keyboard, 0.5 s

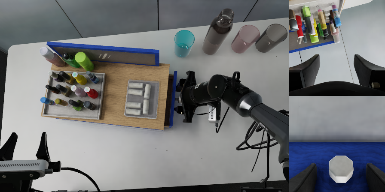R 61 712 144, -46 89 5, -11 0 -99, 61. L -317 495 9, -12 40 91, -97 -24 -2, 61. Camera 780, -7 97 22, 100 7 0

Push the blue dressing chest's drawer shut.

R> a12 w2
